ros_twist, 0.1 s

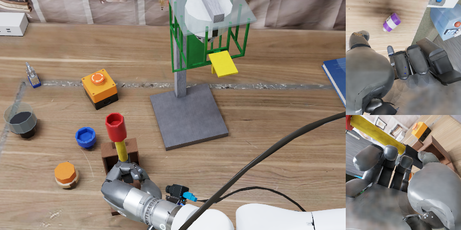R 428 138 128, 97 17 -19, 16 -98 -7, 17, tips -44 -147 236, -46 -177 238, -11 -127 172, 11 -127 167, 23 -134 139. L 401 603 68, 3 -3 -100, 70 71 0, 45, tips -77 138 221, -76 196 222, -32 148 127, -13 150 125, 2 166 111. Camera -5 -6 892, 60 6 -80, 7 -100 -2

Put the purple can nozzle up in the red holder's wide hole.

right_twist: {linear: {x: 0.000, y: 0.000, z: 0.000}, angular: {x: 0.00, y: 0.00, z: 0.00}}
right_gripper: {position: 0.000}
right_thumb: {thumb_x: 0.000, thumb_y: 0.000, thumb_z: 0.000}
right_index: {index_x: 0.000, index_y: 0.000, index_z: 0.000}
right_middle: {middle_x: 0.000, middle_y: 0.000, middle_z: 0.000}
right_ring: {ring_x: 0.000, ring_y: 0.000, ring_z: 0.000}
right_little: {little_x: 0.000, little_y: 0.000, little_z: 0.000}
left_twist: {linear: {x: 0.000, y: 0.028, z: -0.015}, angular: {x: 0.00, y: 0.00, z: 0.00}}
left_gripper: {position: 0.044}
left_thumb: {thumb_x: 0.000, thumb_y: 0.000, thumb_z: 0.000}
left_index: {index_x: 0.000, index_y: 0.000, index_z: 0.000}
left_middle: {middle_x: 0.000, middle_y: 0.000, middle_z: 0.000}
left_ring: {ring_x: 0.000, ring_y: 0.000, ring_z: 0.000}
left_little: {little_x: 0.000, little_y: 0.000, little_z: 0.000}
